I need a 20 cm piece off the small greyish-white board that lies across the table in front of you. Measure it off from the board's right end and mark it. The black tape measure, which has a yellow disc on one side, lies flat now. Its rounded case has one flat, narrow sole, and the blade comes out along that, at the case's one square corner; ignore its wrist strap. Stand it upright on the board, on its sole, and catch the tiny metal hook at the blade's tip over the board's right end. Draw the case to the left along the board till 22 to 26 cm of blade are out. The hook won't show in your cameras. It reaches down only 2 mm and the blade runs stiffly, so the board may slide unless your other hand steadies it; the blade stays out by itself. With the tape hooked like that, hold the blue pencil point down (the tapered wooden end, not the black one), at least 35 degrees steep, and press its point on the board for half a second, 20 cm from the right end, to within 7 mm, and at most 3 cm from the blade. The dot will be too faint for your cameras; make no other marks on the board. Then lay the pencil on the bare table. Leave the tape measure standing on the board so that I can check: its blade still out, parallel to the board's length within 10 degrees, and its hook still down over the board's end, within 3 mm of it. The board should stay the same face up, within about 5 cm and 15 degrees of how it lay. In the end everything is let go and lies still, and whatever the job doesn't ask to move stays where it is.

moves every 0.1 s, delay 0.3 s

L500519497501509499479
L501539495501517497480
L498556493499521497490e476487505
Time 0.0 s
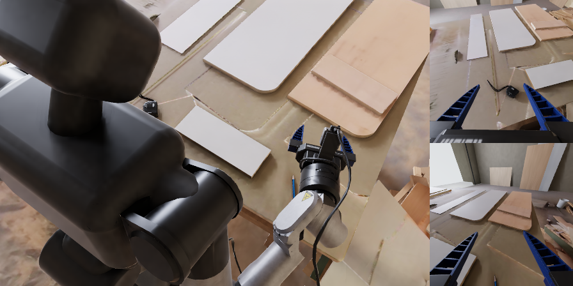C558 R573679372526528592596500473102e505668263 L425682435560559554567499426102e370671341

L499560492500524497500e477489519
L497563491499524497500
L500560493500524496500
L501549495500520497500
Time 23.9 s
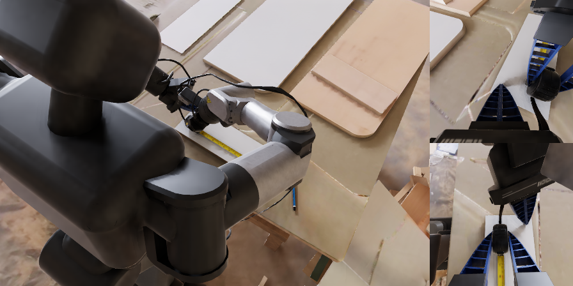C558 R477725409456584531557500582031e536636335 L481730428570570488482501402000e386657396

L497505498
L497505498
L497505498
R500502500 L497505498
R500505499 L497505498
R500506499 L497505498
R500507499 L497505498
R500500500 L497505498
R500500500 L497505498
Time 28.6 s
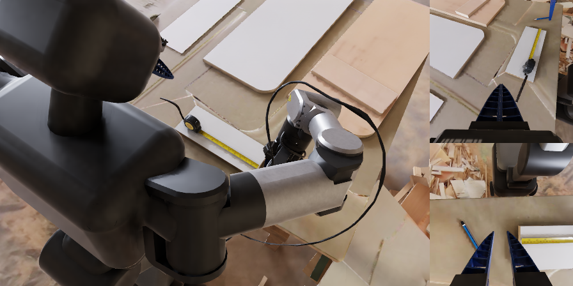C558 R545724354477592470414495551028e554625318 L460701442570571488482500402000e370642401

R526505476500483498500
R513502488500491499500
R503500496
hold
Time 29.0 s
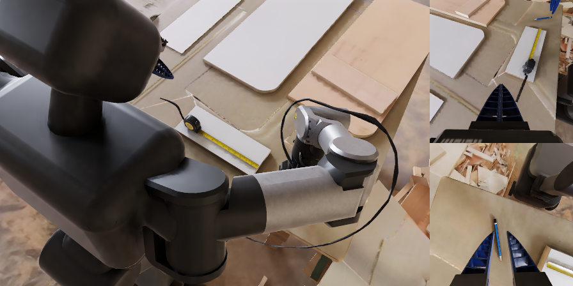C558 R560726342494594466401499516028e557622312 L460701442570571487482500402000e370642401

hold
hold
R500501508509499499500
R500503515518498498500
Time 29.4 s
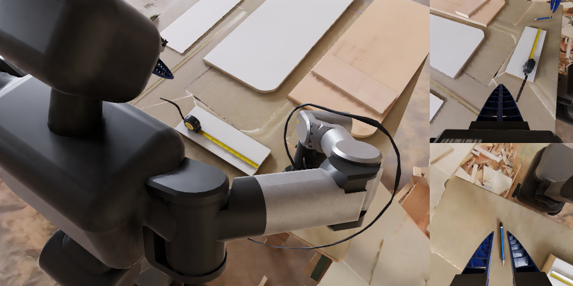C558 R562727340496594466401500511028e558621309 L460701442570571487482500402000e370642401

R499503515523498498500
R498503517526498498500
R498502514524498498500
R497503512520499499500
R497502505510499500500
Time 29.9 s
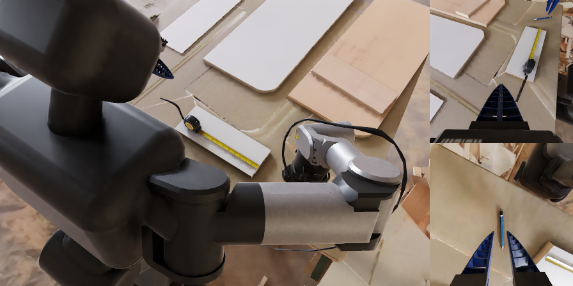C558 R563728348500600494400501509028e561617298 L460701442570571487482500402000e370642401

R498501498
hold
hold
hold
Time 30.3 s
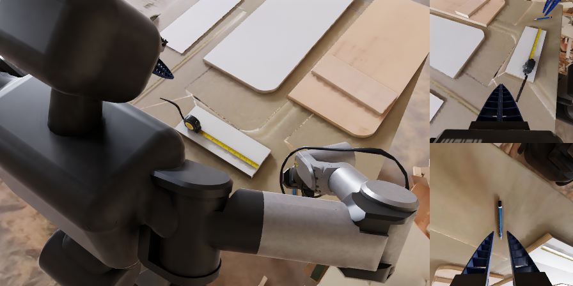C558 R563729352501599517400500507028e562615288 L460701442570571487482500402000e370642401

R500503500501500500494
R501506500501500500494
R501506499
R500507500
R500508500
R500507499
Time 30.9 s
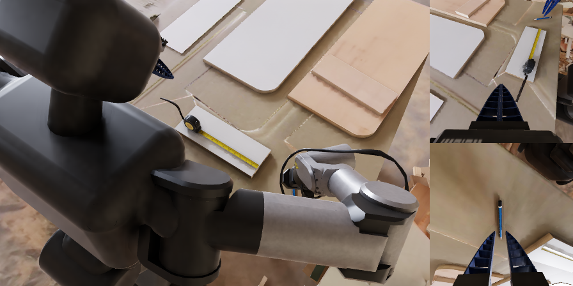C558 R563730353501598518400500507023e562615288 L460701442570571487482500402000e370642401

R501505499
R500505500
R500506500
R500507500
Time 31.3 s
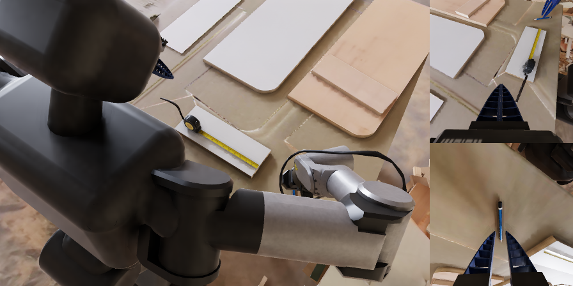C558 R563732353501598518400500507023e562617289 L460701442570571487482500402000e370642401

R500507499
R500506500
R500506500
R500506500
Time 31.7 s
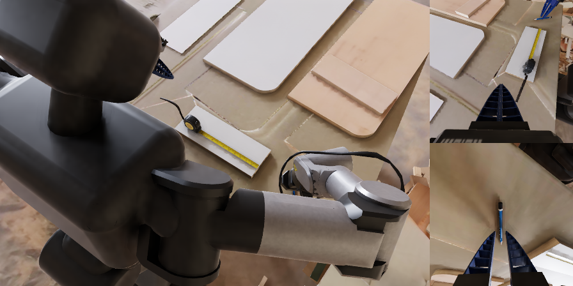C558 R563734353501598518400500507023e562618290 L460701442570571487482500402000e370642401

R500506500
R500507500
R500500500
R500500500
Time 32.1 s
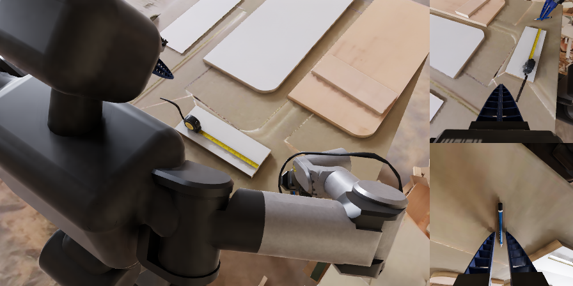C558 R563736354501598518400500507023e561619290 L460701442570571487482500402000e370642401

R500504501
R500502501
R500500500501500500477
R500500500501500500477
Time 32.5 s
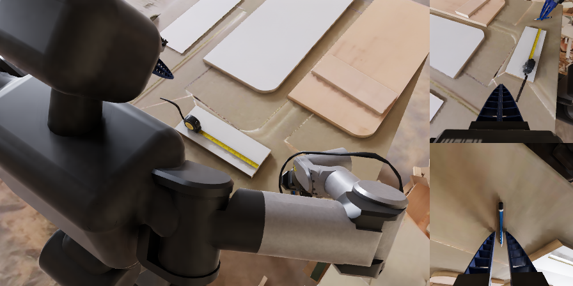C558 R563736354501598518400500507023e561619290 L460701442570571487482500402000e370642401

R500501498500500500492
R500501499499500500494
R500500499499500500494
R500500499500500500494
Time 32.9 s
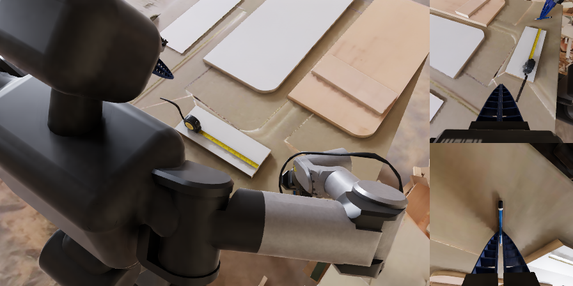C558 R563736354501598519400500507007e561620290 L460701442570571487482500402000e370642401

hold
hold
hold
hold
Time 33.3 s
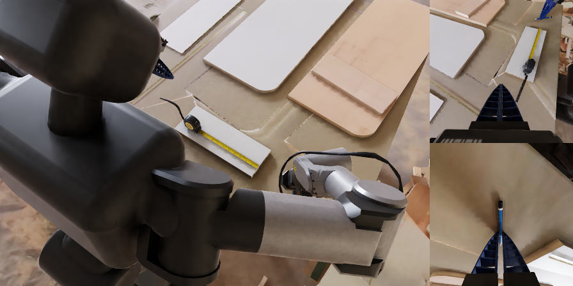C558 R563736354501598519400500507007e562619290 L460701442570571487482500402000e370642401

R498477498499501500494
R497453496498501501494
R482452514496509505494
R466464525493517508494
R450480535491520512494
R448491536490522513494
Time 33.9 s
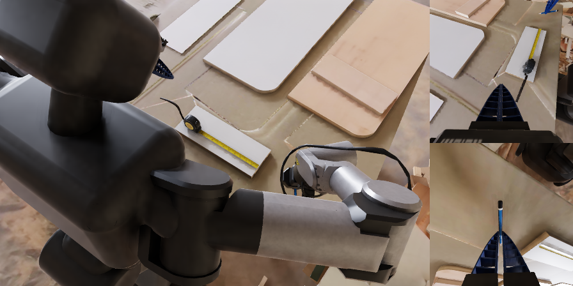C558 R561725352500599514401498512007e562614289 L460701442570571487482500402000e370642401

R448495536490523513494e489525543
R449495534489523513494e485525541
R447496534489524514494
R448496534489524513494
